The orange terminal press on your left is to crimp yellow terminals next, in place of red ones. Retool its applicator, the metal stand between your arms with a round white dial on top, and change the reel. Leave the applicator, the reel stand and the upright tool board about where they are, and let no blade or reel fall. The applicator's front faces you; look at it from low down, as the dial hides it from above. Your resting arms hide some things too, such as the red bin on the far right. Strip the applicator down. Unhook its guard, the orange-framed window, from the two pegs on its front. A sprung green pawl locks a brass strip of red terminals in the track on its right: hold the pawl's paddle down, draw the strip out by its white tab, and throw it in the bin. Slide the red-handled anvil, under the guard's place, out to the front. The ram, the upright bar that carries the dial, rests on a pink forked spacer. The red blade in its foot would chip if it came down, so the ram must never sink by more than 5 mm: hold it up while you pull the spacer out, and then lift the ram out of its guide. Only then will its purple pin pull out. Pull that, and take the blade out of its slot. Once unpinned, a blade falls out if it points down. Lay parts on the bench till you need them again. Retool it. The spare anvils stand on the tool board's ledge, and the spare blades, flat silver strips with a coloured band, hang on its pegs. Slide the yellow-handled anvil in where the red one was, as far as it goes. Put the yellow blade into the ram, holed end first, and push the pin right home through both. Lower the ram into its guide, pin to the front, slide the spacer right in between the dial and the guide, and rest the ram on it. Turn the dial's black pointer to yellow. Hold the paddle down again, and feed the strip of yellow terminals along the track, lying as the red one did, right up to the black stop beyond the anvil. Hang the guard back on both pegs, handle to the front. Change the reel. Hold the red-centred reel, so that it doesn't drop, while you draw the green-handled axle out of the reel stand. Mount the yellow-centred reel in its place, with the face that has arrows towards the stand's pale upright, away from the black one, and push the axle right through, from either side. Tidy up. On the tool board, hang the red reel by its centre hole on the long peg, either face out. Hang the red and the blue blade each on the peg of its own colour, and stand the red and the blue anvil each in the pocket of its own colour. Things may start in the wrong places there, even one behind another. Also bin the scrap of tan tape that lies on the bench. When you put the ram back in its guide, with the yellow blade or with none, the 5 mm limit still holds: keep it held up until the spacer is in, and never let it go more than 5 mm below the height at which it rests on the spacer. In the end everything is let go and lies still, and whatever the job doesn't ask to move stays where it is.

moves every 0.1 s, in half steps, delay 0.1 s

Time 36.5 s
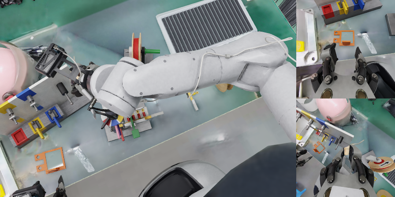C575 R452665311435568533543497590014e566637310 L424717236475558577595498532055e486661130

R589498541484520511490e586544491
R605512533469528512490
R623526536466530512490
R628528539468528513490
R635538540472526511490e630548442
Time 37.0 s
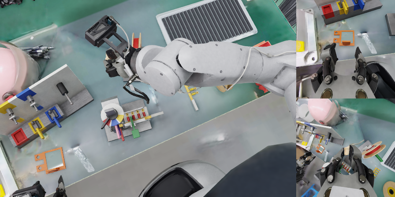C575 R474664320434567533559519579014e590645308 L424717236475558577595498532055e486661130

R635542542478524509490e629542429
R634548534484518505490
R636546535489516504490
R636546535494512501490
R638550532498510496490
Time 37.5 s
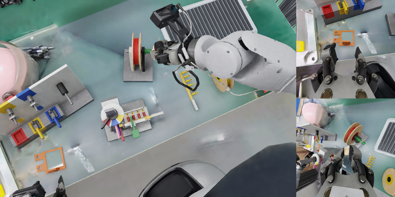C575 R505671330433566534567536565014e620650292 L424717236475558577595498532055e486661129

R637550529500510493490e593478407 L499502487507506500500
R638548525502508491490e573492395 L499502474512512501500
R637548519504508491490 L510498470512518501500
R639546518506508489490 L525488479514524501500
R639544510505508486490 L551472495514530501465
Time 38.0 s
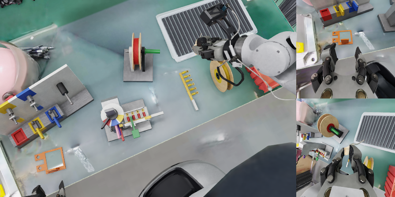C575 R537680337438567540572530563014e640646269 L425716234484551585598496520055e485658126

R642542513505510486490 L571462508513534502465
R641540507506510485490 L592452530518538503476
R642538506506512482490 L605454543518540503493
R642536500505512479490 L611460552516542505500
R643536498505512479490e500492423 L611462559518542506500e447498511
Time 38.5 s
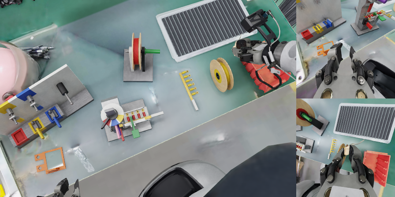C575 R571689341449571548578515560014e646643246 L445707240512538592599498488020e481655123

R632534493504512481490e495494432 L610472563519540504500e437504521
R622534490501514481490 L613480563518542506500
R596530491500512483490 L610486566520542507500
R576528491499510487490 L608486569520542507500
R546532492499506492490 L605492570521538505500e447530575
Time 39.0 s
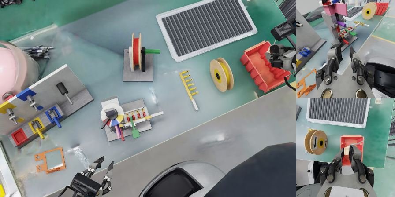C575 R599696340466576555585500553014e646641233 L471702257543525586588508453020e470659131

R529540494499506494490 L601492569521538505500e444526583
R509556494 L587500554514534508500
R504570495 L572496551514528505500
R501566496 L555496540510520503500
R499554494 L540498530508514503500e470502547
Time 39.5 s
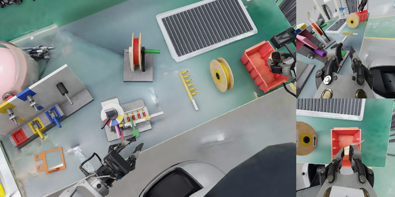C575 R605708339470578556586497551014e645642231 L492701273565516574571520433020e461665149

R497528498e490516500 L521498515504508501500e474496525
R497510498e492512497 L508500503
hold
hold
hold
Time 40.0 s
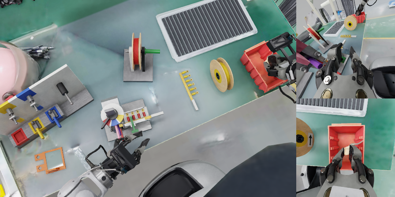C575 R604713339470578555586497551014e643644232 L496700276569515571568522430020e458666154

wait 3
R500502500500500500514
R500502500500500500514
R500500500500500500512
Le482492501
R500480500 Le479490502
R500462500 L498504499
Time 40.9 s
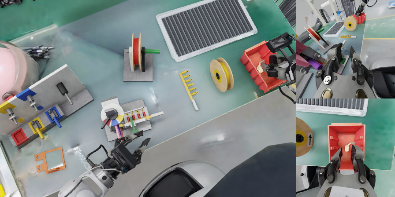C575 R604713339470578555586497551027e644644231 L497700276569514571568522430020e457665154

R502442501
R504436501
R493442502503496502500
R485454504505492504500 Le484492501
R454460506510486510500 Le482490501
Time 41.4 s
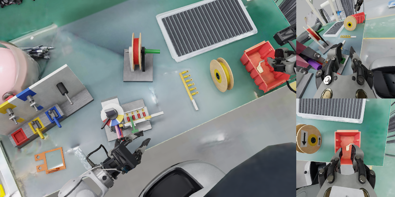C575 R603700339468577555585498552027e644642231 L497700276569514571568522430020e455664154

R427462508514482515500
R396462503515478521500
R381466497513476522500
R373468483512472521500e485530514
R373472473510468520500e484530518
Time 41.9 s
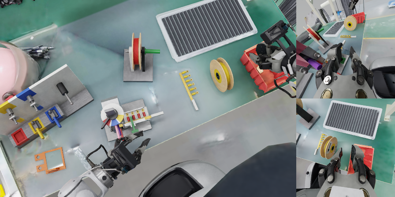C575 R581692339448565555574503567027e643644232 L496700276569515571568522430020e453663155

R377474461506466519500 L498512503
R381480452503466517500 L498522506
R385486440502460514500 L501524506e494500515
R389492431500456510500 L505520504e493500512
R397504424501454506500 L503522500
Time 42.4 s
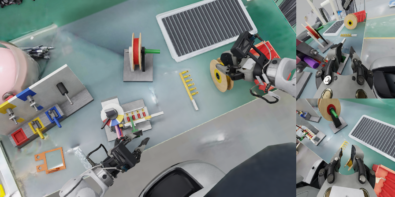C575 R551687327424554537549510587027e642649239 L496704277569514571568522430020e453664156

R399510421502450504500e495514554 L501524498
R404524417504446498500e491516566 L501516498
R409532421508446493500 L503508500
R415542423511444488500
R419548428515444486500
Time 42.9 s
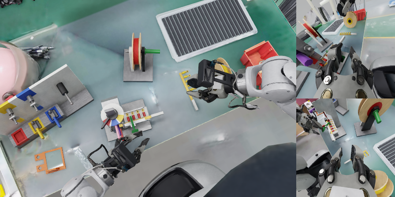C575 R528693306416555501506506600027e640652254 L496707277569514571568522430020e453664157

R434546441515452486500
R446540452512458487500
R461532469510470490500
R470522480509478492500
R484512491504488495500
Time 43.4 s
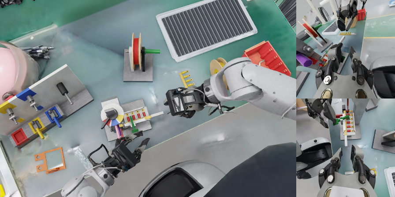C575 R516704293427565479470497595027e632655271 L496707277569514571568522430020e453664158

R491500498
hold
hold
hold
R486512495
R474524491
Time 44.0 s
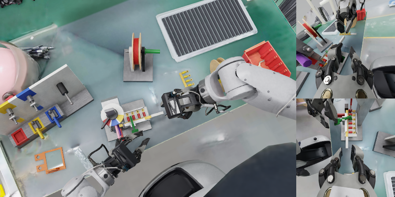C575 R514705292428566477466497594027e629657274 L496707277569515571568522430020e453664158

R468530489
R467528491
R479516495499502502473e488504509
R491504498499502502473e502492514
R503502502503500500484
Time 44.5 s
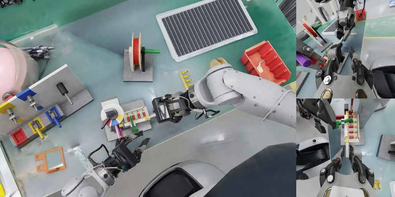C575 R508710290428565477467497594013e624661273 L496707277569515571568522430020e453664158

R503502502501500498492
R502502501500500500492
R502502501500500500492
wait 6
R512502504
R520502507
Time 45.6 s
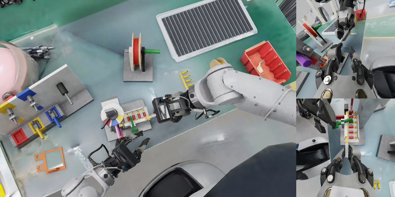C575 R508710290428565477467496594009e625659274 L496707277569515571568522430020e453664158

R536502512
R547502514
R557502517e544448510
R561502518e548440513
R566502519
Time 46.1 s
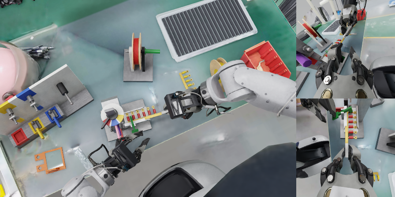C575 R518710294427565477467496594009e633652275 L496707277569515571568522430020e453664158

R567502517
R559502514
R552504514e527446510
R536490509e524444518 L500482497
R528478503 L500464497
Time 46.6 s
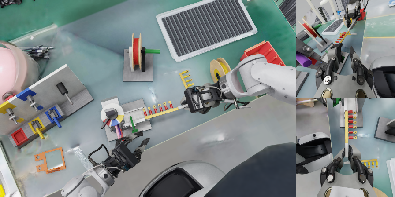C575 R531710298427565478468496595009e642640275 L496707277569515571568522430020e453664157

R525454503501502498492 L500456490500500497500
R530440510501508496492 L500458483498498493500
R552436534506518492492e534470448 L496472475486494482500
R570436554509524492492 L492476474477490471500
R585450573512536494492 L479484467468484456500
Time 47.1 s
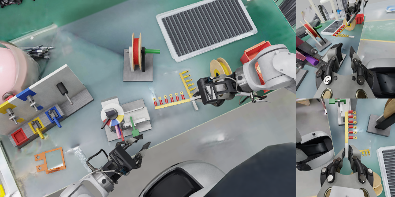C575 R541697303429569485475495597009e647631270 L497701272568515571571509430020e452661151

R589458585516542499492 L470486463459480448500
R596472588515552503492 L460488463456478445522e486468452
R601482589514556505492 L457482468457478444522e478462456
R609498578510564510492e491520391 L455480474458478442515
R615506570508570516492 L453472480459480440500
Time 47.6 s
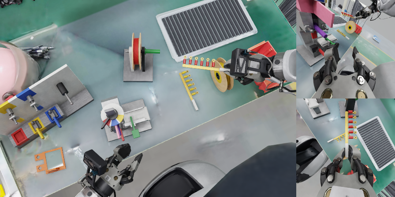C575 R563690325430568524516482597009e650634246 L492698261561512578571449452040e451656141

R626520538499572514492 L450462493461484439500
R630524516494570515492 L452458504461486439500
R628526485489564512492 L461454516463490438500
R627526467484560508492 L468452523467494436500
R610524452482546504492 L476456529473496445500
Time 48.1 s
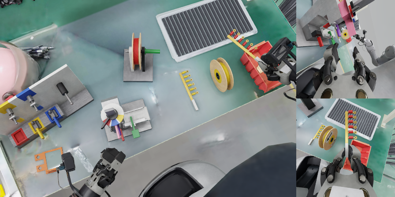C575 R592694332449562559569489572009e643637221 L485687259557508582531406487041e445649138

R594522447483536500492e464486431 L480466530479500455500
R570522455486528499492e471492449 L488472526485502467500e503516517
R549520464488522499492 L491478523489500474500e507516515
R527532477493512500492 L491482516498498486500
R512542487497506500492 L494490508
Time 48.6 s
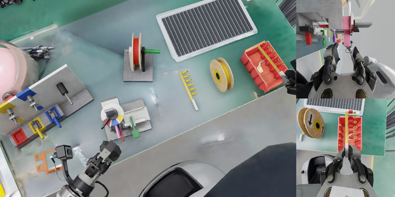C575 R610700322465570562585496552009e637635207 L483679263559502580499400504041e444650142

R504560495 L496490505
R498570499 L496490505
R496562499 L496490505
R493548500 L496492505
R494524501 L496492505
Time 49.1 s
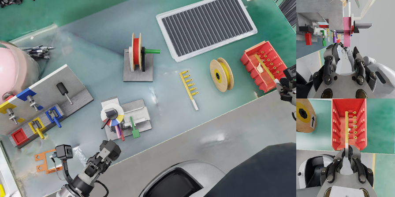C575 R612714320467571562586497550009e635639208 L483679263559502580498400504041e444651142

R494508501 L496490505
R495498504 L496492505
R496498502 L496492505
R496498502 L496492505
L496492505
L496492505
L496492505
L498494503
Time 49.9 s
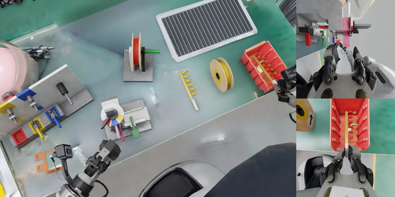C575 R612716320466571562586497550009e634640208 L483679264559501581498400503041e444651142

L499496502
hold
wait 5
R496500509
R491500518
R494500515500500500518
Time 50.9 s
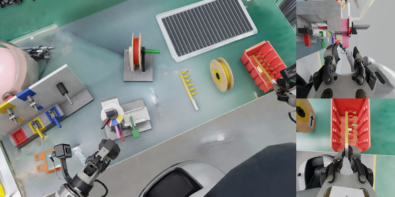C575 R611716321466571562586497550009e634641209 L483678264559501581498400503041e444651142

R498502506500500500518
R503502500498502499515
hold
R504480495
R507462490
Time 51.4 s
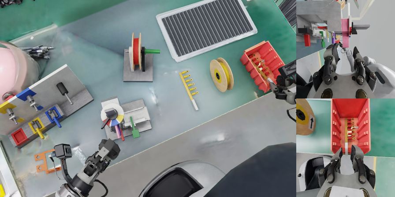C575 R610716323466571562586498550026e635641210 L483678264559501581498400503041e444651142

R513444485
R516438482
R507446490503498500500
R500460497504496501500
R473468513508496506500
